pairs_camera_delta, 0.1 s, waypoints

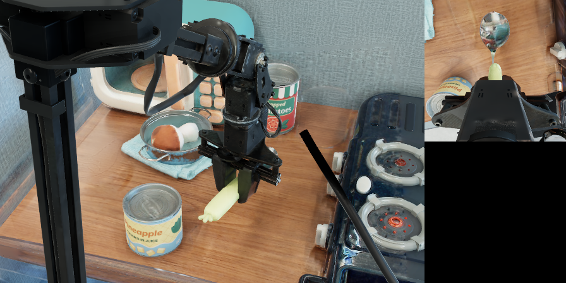R 27 49 699, -1 81 59, 84 33 -43, 20. Camera 536, 0 -80 -60

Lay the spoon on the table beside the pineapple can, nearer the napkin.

position x=-58 y=-30 z=-8 rotation rx=+1.0 ry=+8.0 rz=+5.7 grip=-20
